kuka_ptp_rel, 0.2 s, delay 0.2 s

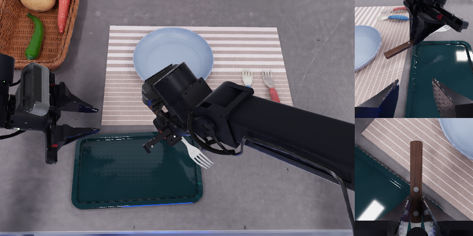R joints 44 102 71 -29 5 5, 322 -9 73, 39 28 -88, 61 -79 2, 13. L joints -3 88 54 -32 55 67, 301 137 132, 16 -84 -52, -99 -14 -7, 40. Camera 0 3 699, 47 -4 -88, -3 -100 3

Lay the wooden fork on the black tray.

R: PTP_REL {A1 0.99, A2 0.09, A3 -0.23, A4 0.16, A5 -1.52, A6 -2.75}
R: GRIP(0.0)
L: PTP_REL {A1 -2.35, A2 6.33, A3 8.10, A4 -9.21, A5 -2.04, A6 8.75}
L: GRIP(38.9)
